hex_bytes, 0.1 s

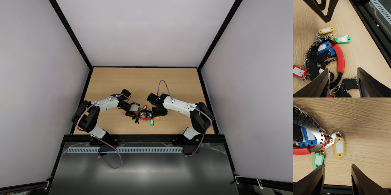R 94 874 346, -1 100 1, 99 1 11, 38. L -59 863 348, 73 63 -26, -29 -5 -95, 40. Camera 950, 0 87 50, 100 0 0

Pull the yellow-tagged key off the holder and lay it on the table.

8008008008008008009667EC7FE8577CC7F283A910
